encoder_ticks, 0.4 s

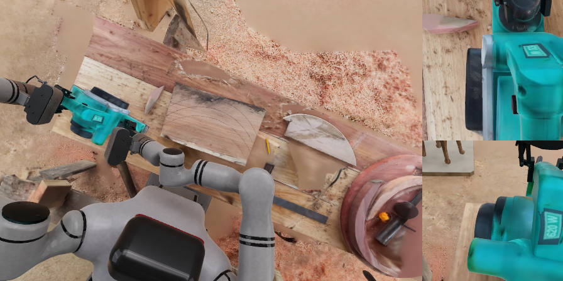R joints 88 117 -155 -78 -119 -29 196, 171 255 119, -4 68 -74, 100 6 0, 44. L joints 2 -61 79 98 100 102 -89, 195 433 163, -1 -9 -100, -99 12 0, 34. Camera 322 -4 920, -8 -4 -100, 39 -92 0
3054,3380,283,1157,690,1716,4283,44,2072,1351,2949,3159,3180,3203,1041,34

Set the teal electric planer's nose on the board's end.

3077,3333,298,1113,732,1710,4276,0,2065,1382,2918,3178,3143,3233,1013,0
